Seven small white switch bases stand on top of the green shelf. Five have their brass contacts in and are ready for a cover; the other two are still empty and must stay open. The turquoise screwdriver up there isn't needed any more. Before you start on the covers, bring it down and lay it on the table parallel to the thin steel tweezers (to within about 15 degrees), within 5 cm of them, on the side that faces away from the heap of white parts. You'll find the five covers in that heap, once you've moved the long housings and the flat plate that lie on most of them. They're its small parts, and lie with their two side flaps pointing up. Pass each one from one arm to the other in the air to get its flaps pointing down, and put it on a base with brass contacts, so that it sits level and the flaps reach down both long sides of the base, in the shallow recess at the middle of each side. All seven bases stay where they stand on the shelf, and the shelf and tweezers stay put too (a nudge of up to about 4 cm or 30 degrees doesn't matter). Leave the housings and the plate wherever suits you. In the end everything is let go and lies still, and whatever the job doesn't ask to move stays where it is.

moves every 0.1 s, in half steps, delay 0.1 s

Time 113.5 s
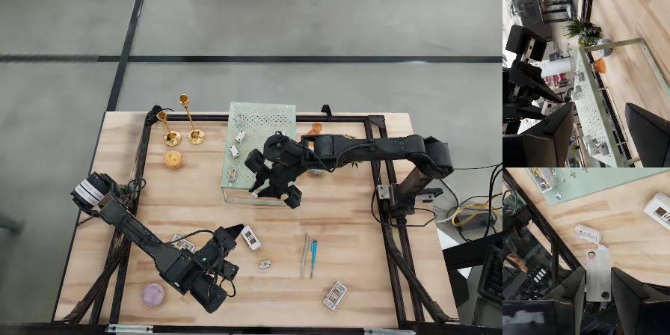C565 R499700326435573481571550450020 L491708302568530567470595488039

R515506526519498488490 L511524489475486502495
R516506524517496489490 L513526488475486502495
R516508524517496489490 L511524489474486500500
R515508522519496488490 L511524489474486500500
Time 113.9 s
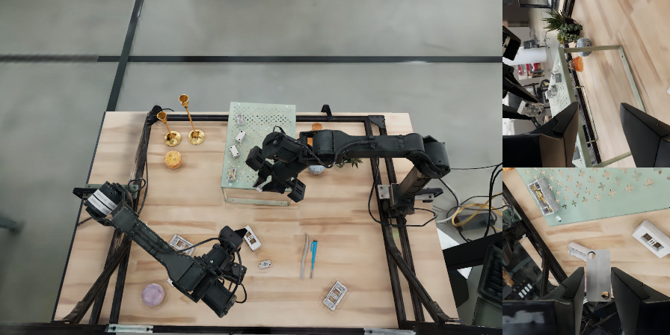C565 R503701331441580489576550458020 L493713300561542567472591469032

R516508524519498488490 L510524487475486502500
R516506524519498488490 L512526487475486502500
R516506524519498488490 L513524488477486501500
R516506524519496488490 L511524489477486501500
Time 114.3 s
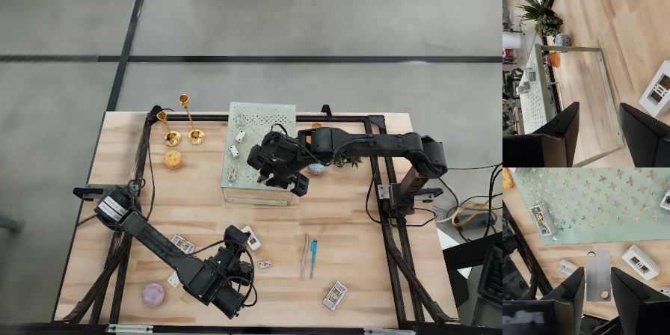C565 R506702336448585499580549465020 L495718297554553565476584451031

R514506524517496489490 L511524489475486502500
R516508524517498489490 L510526487475486502500
R517506526519498488490 L510524487475484502500
R517508526519498488490 L510524487477486501500
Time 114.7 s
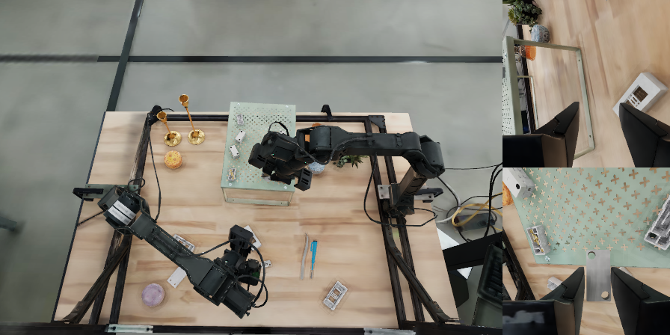C565 R509703341455589509585546473020 L497723295547564560481574436031

R516506524519496488490 L510524487477486501500
R516506524519496488490 L510524487474486500500
R516506524519498488490 L512524487474486500500
R516506524517498489490 L513526488475486502500
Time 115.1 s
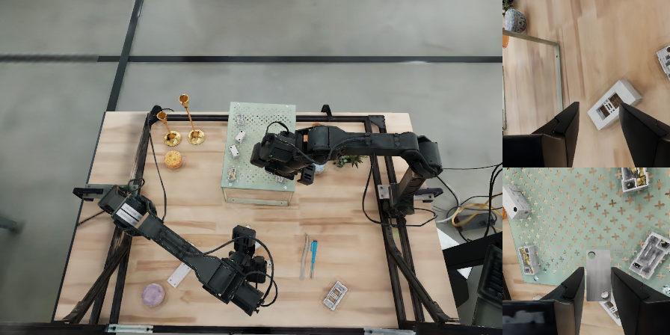C565 R512704346462590520589542480020 L499728292541574553489562422031

R516506524517496489490 L512524487475486502500
R516506524519496488490 L510524487477486501500
R516506524519498488490 L509524485477486501500
R516508524518498486490 L512524487475486502500
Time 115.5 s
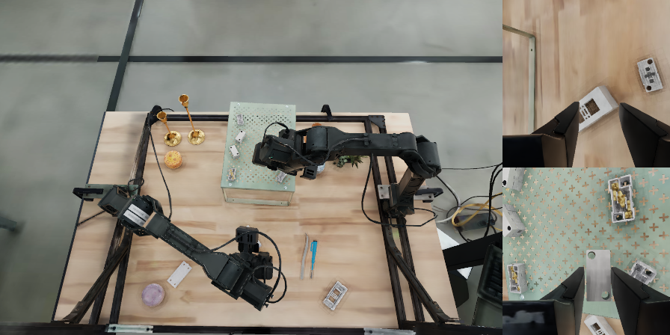C565 R515705350468590530592537487020 L502733290536582544497548412031

R515508522516498487490 L512524487475486502500
R510504515512498493490 L507514491485490500500
R507502512510498494490 L506514493487492499500
R510504515511498491490 L507514491485492500500
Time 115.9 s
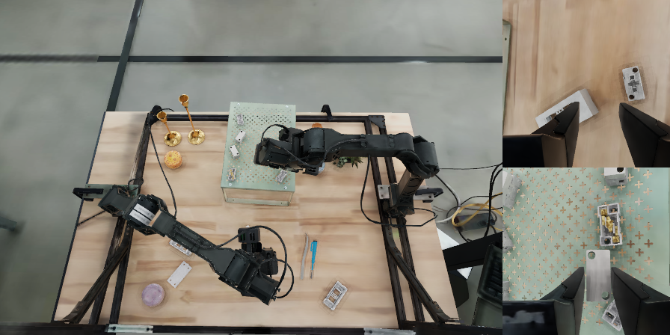C565 R517706354474588539595531492020 L503737288532588535505536407031

R510502513510498494490 L506516493484490502500
R509504511509498494490 L508512493486490502500
R509504511509498494490 L506514493486492502500
R508502510509498494490 L505512491487494499500
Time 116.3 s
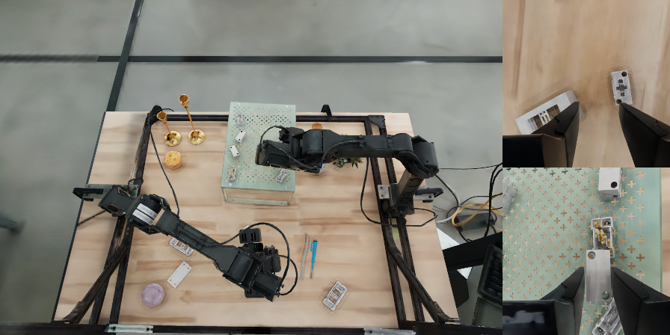C565 R519707357478587544596527495020 L505740286530591528510526404031

R506502509507500495490 L504512494489494500500
R503500507 L504510494489494500500
R502498506504498498490 L504510494489494500500
R502500504 L503512497492494501500
